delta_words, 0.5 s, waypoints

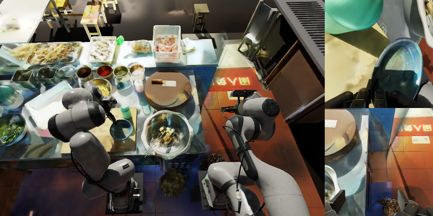R 396 858 482, -2 88 48, 100 2 1, 89. L -353 1146 529, 43 77 -47, 55 -64 -54, 9. Camera 1249, 0 87 50, 100 0 0

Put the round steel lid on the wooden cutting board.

L left 16 down 35 near 6 cw 2 tipright 2 close 9
